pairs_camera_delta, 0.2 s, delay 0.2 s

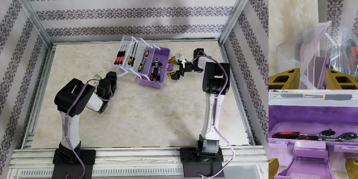R 207 -128 1125, -94 1 34, 17 -85 50, 84. L -115 -80 1085, 22 -69 69, 6 -70 -71, 29. Camera 965, -2 -49 -87

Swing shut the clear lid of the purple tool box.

R: position x=+0 y=+0 z=+0 rotation rx=+0.1 ry=-0.1 rz=+0.0 grip=+1 | L: position x=-1 y=+0 z=+1 rotation rx=-0.3 ry=+0.0 rz=+0.1 grip=-7
